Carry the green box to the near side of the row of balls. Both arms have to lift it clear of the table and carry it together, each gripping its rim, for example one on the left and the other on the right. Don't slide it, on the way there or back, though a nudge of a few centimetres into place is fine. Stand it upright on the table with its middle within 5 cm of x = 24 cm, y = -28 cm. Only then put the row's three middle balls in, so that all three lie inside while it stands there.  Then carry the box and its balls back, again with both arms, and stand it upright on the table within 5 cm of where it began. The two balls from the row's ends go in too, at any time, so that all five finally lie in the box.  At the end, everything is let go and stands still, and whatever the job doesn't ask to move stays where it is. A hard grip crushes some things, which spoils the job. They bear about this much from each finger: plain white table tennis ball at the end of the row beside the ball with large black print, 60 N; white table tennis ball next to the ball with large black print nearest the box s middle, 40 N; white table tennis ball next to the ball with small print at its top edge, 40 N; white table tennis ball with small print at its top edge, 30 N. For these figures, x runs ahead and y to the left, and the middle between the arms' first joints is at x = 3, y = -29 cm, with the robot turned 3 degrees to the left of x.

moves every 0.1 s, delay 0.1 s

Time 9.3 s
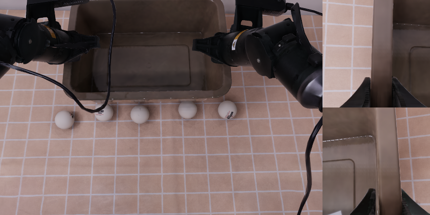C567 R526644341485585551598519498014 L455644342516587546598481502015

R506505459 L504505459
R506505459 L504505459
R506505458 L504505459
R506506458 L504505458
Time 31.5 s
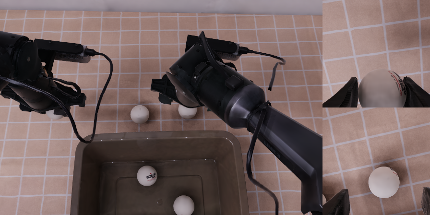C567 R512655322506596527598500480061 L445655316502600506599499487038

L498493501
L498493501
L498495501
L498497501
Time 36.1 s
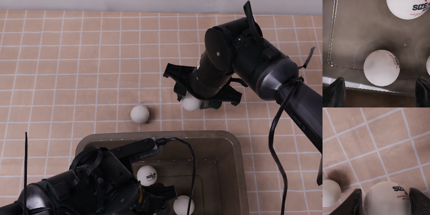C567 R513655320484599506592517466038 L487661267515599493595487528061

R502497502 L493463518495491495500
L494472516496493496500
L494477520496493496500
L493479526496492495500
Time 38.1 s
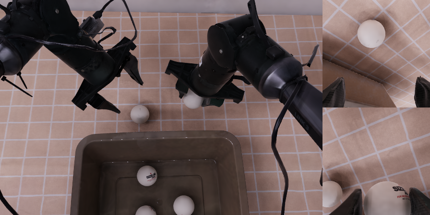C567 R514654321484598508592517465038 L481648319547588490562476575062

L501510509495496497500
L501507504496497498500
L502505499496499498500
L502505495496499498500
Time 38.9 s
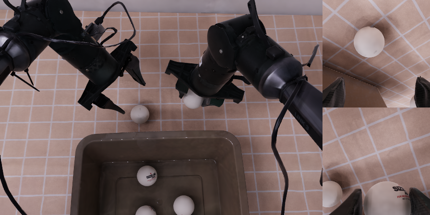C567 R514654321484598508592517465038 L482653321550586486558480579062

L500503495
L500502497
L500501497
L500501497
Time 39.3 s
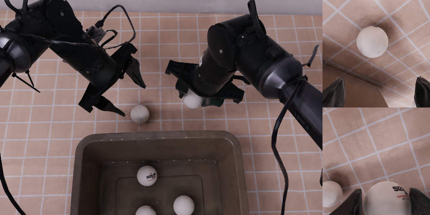C567 R514654321484598508592517465038 L482654320550585484557481580062

L500501497
L499501498
hold
hold
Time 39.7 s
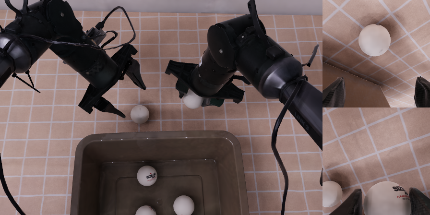C567 R514654321484598508592517465038 L482654319550585483558482580062

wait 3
R501491497501499499500 L500500500504504504500
R501481495503498498500 L500500500507508508500
R500477483505497497500 L500500501510511511500
R497477473506496496500 L501498502513513512500
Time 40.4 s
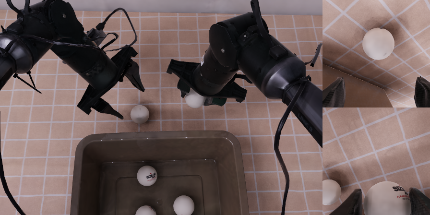C567 R515651321486599509593517466038 L481655319546587483561483577062

R494486462506495495500 L500496504514513512500
R493494458506494494500 L500494506515513511500
R493499458507494495500 L500492508516513511500
R493501459508494495500 L501491509516513511500
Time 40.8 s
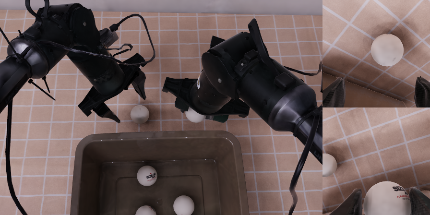C567 R514645309491599514595513472038 L481657317532593485574485565062

R492503459508494495500 L503499509513509507500
R492504460508494495500 L505507508509505503500
R492509461508494495500 L507517507507502501500
R493514462508494495500 L507524506505500501500
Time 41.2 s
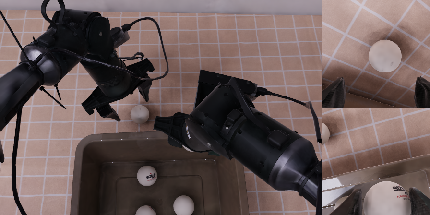C567 R511645296497598522597508479038 L482658318525596492581484556062

R493523467508494495500 L507529505504500501500
R493529472508494495500 L508530504503501501500
R494535483508494496500 L507525504
R496539491507494496500 L507520504
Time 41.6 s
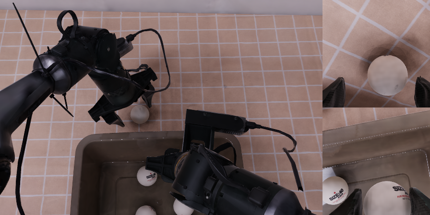C567 R510652286502595530599503486038 L483668318524597493581484557062

R497541497504496497500 L506511504503501499495
R498541501502497498500 L505505504503500499495
R498534501 L504500503502500499492
R499528501 L504499503502500499492
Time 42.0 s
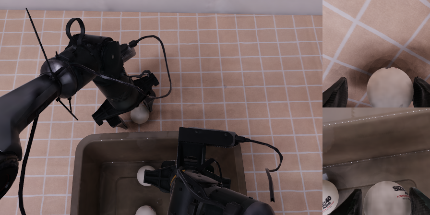C567 R509663286503593535599501489038 L483672318524597493581484556056

R500519499499498499516 L504499503502500500492
R501512497499499499516 L504499503502501500492
R502508497499499499510 L503499502502500500492
R503507497 L501499503502500500492
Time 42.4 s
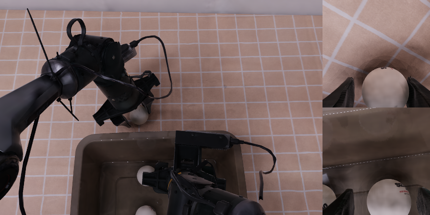C567 R508667286502593536599501490053 L484672318524597494581483556044

R503507497 L501499503501500500492
R503507497 L500499502501500500492
R502506497 L499499501501500500492
R501504498 L499499501500500500495
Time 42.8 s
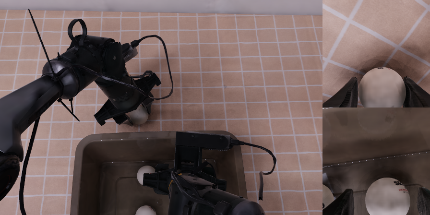C567 R508667286502593536600501490054 L484672319525597495581482556039

R501502499 L499499500500500500506
R500491497
R500480495
R501464491502500502500 L498490500
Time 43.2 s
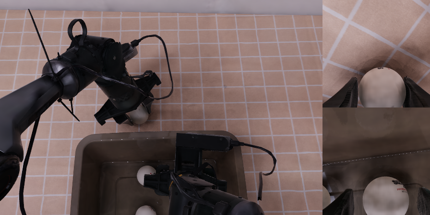C567 R509668285503594535600500490054 L485672319525597495581482556039

R503450487503499504500 L496480500
R508447484505498506500 L494465500
R515451481506497506500 L491453501
R525464479505497505500 L490452501
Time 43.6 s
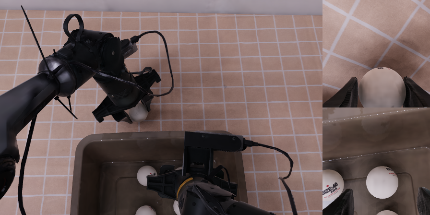C567 R510654282498592540599506491054 L484666319525597495582482555039

R531475479505497504500 L490457501
R535486481505497504500 L492473500
R534492484506497504500 L495486499
R524495489504497503500 L496493499
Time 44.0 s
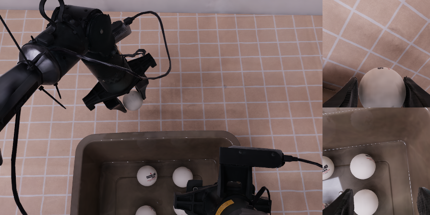C567 R521647275493589544599511494054 L482655320525597495582481555039

R518496491504498504500 L497495500
R515496492503498504500 L497495500
R515497493503498504500 L497495501
R513497494503498503500 L498496501
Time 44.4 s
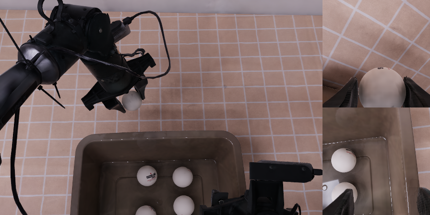C567 R528646272490588547599513496054 L482654319525597495582482555039

R508496496502498503500 L499497501
R506497497502498502500
R506498498502498502500
R507499497502499502500
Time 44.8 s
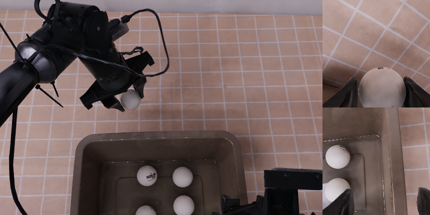C567 R532646270488586549599516497054 L481654320525597495581482555039

R507498498502499502500
R507498498
R505498499
R503498499
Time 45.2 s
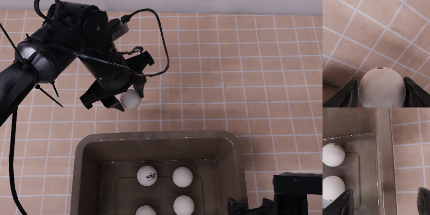C567 R534647269487586550599516498054 L481653320525597495581482555039

R500497500
R499497500
R499497500
R499497500
R499498500
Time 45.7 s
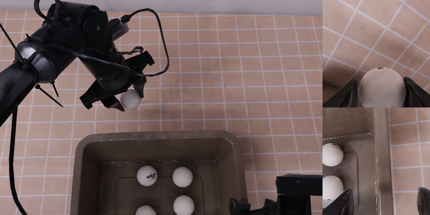C567 R535647269486586550599517498054 L481653320525597495581482555039

hold
hold
hold
L499491499502502501500
L499481498504504502500
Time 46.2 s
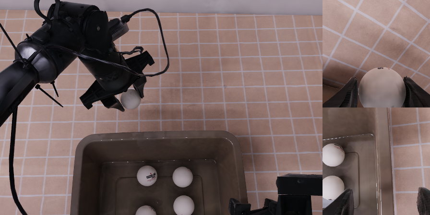C567 R535647269486585550598517499054 L481653320525597495581482555039

L499478486504507504500
L501479474504509505500
L503487464503511506500
L504495458503512506500
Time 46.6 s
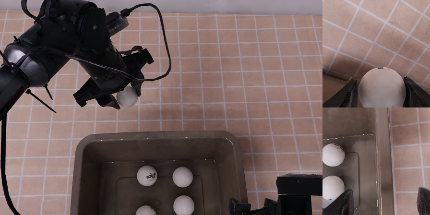C567 R535646269486585550598517499054 L480646318522597499584481551039

L505501457504512507500
L506503458505513507500
L507503460506513507500
L507504461507513506500
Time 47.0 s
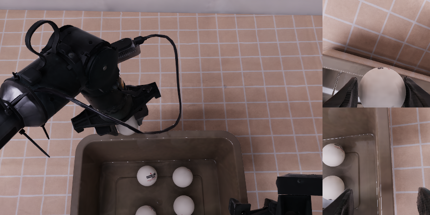C567 R535646269486585550598517499054 L481644304515599500591486538039

L507506461507512506500
L507507461507512506500
L506512463506512506500
L506517464506512506500
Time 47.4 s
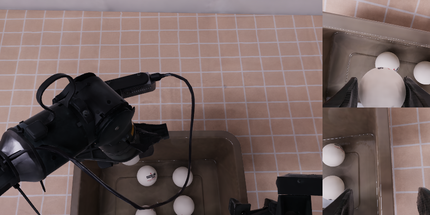C567 R535646269486585550598517499054 L482645289508600506597491522039

L505525470506512506500
L505531474506511506500
L505537483506510505500
L504540490506510504500
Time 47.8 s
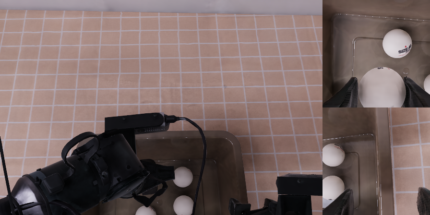C567 R535646269486585550598517499054 L483652279502599512600497509039

L503541496504507503500
L501541499502505502500
L501535500
L501529500
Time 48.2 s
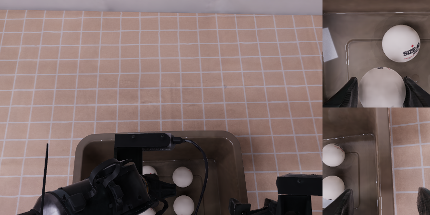C567 R535646269486585550598517499054 L484662278501599517600499502039

L500520499499501501516
L499513498499501501516
L498509498499501502510
L498508497
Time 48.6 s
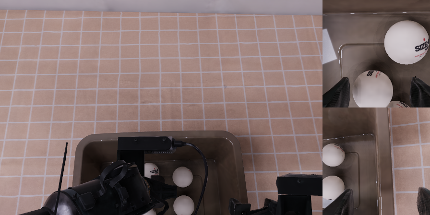C567 R535646269486585550598517499054 L484666278502599517600498501054

L498508497
L498508497
L498498497
L499486496
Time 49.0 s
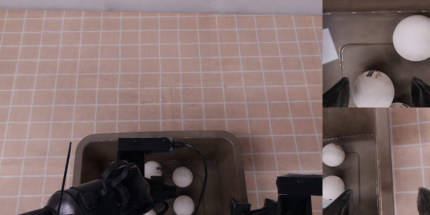C567 R535646269486585550598517499054 L484667278500599517600499501054

L497470494503500499500
L497455493506499497500
L491451492509499494500
L483454491511498494500
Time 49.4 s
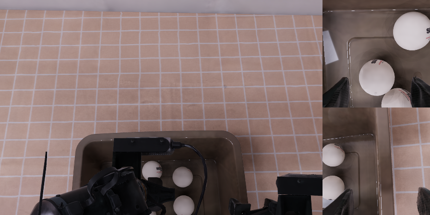C567 R535646269486585550598517499054 L483659277502598520600498501054

L475465490511498495500
L469474489511498496500
L466483490511498496500
L466488491510499495500
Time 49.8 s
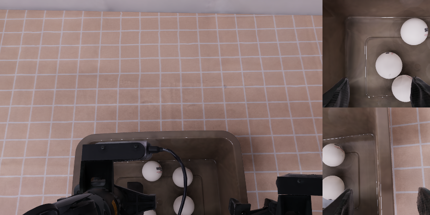C567 R535646269486585550598517499054 L476648274508594532600491502054

L476493494507499497500
L482495495506500496500
L485496495506500496500
L485497495506500496500
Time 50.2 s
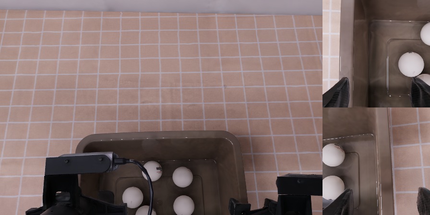C567 R535646269486585550598517499054 L466646272510591539599488502054

L487497497505500497500
L492497498503500497500
L494498498503500498500
L494498498503500498500
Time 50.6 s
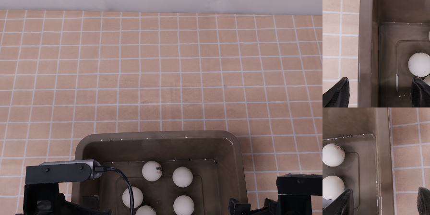C567 R535646269486585550598517499054 L462646271512590543599486502054

L493498498503500498500
L492498498502500498500
L492498498502500498500
L495498499
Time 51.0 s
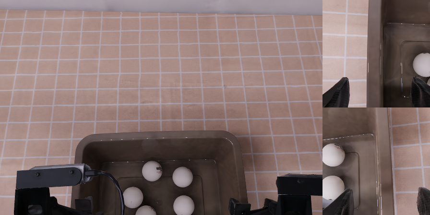C567 R535646269486585550598517499054 L460646270513588545599485502054

L498498500
L500497500
L500497500
L500498500
L500498500
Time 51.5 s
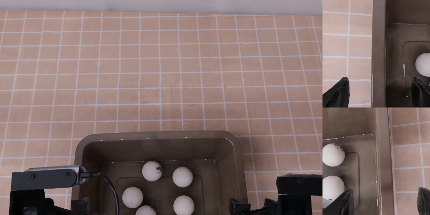C567 R535646269486585550598517499054 L458646270513588546599484502054

hold
hold
hold
hold
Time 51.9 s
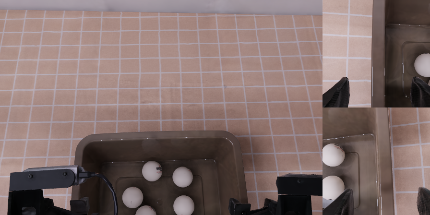C567 R535646269486585550598517499054 L458646270514588546599483502054

hold
R499505504 L501506503
R497511508 L501513506
R496520512500499500500 L502522509
R496527515 L502529512
R497528513 L503529512
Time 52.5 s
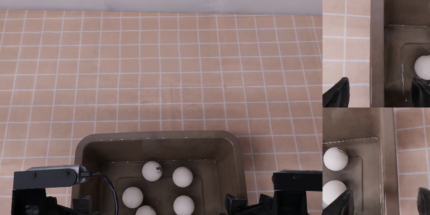C567 R533649272483584551598519500054 L459649272515587547598482501054

R497526511 L503526510
R499522508500501499492 L502521508500499500492
R500518506500501500492 L501518507500499500492
R502512504500501499485 L500512505500499501485
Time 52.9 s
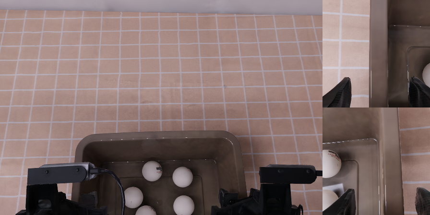C567 R532656275484585551598518501051 L460657274515587547598482501051

R503508502499501499485 L499507503499499501485
R503505501499501499485 L498504501499499501485
R504505500499501499485 L498503501499499501485
R504505500499501498485 L498503500499499501485
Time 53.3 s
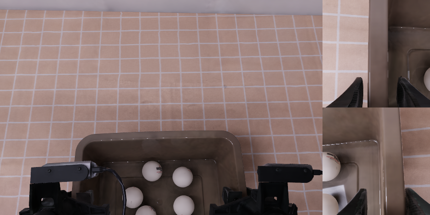C567 R531658276483584551598519501027 L460659275516587547598482501026

R504505500499501498486 L498503500499499501486
R502503500499501499489 L499503500499500501489
R501502499499500499490 L500502500499500501490
R501502499499500499494 L500502500499500501494
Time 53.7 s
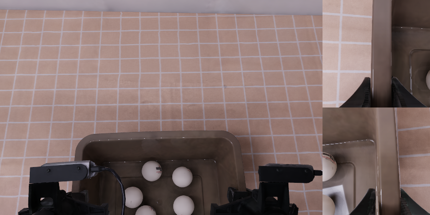C567 R532659276484584551598519500015 L460659276515587547598482502015

R501502500500500499494 L500502500499500501494
R501495501500500499494 L500495501499500501494
R500489502 L500489502
R500477504 L500477504
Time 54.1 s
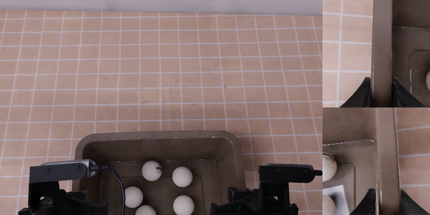C567 R532659276484585551598519499015 L460659276515587546598482503015

R499465505 L499465506
R498457508 L499458507
R498455508 L499456507
R498468506 L498469505
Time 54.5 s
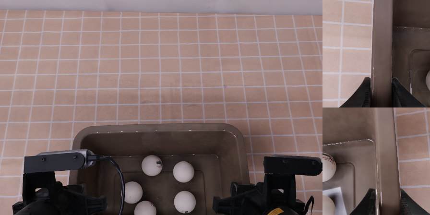C567 R532650277485585550598519498015 L460650277515588545598482503015

R498480503502497500490 L499482502
R499490501 L499491500
R499491501502498500490 L499493501
R499491502502497499490 L499493501
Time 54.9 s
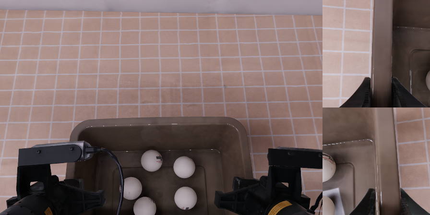C567 R532646278485586549598519497015 L460646278514588545598482503015

R499492502502497499490 L499493501
R498493502502497500490 L499494501
R499496501 L499497501
R500498500
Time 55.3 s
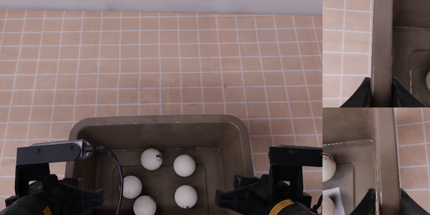C567 R532645278485585550598518498015 L460644278515588546598482503015

R500499500
hold
hold
hold
